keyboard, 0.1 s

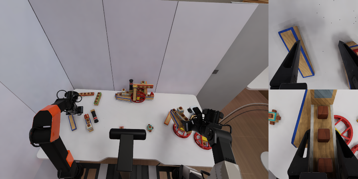R 327 601 329, -16 72 68, 97 0 23, 32. L -402 738 456, -17 93 33, 97 10 22, 58. Camera 808, 3 72 70, 100 -4 0

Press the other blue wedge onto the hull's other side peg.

R> x31 L> a4 s3 q1
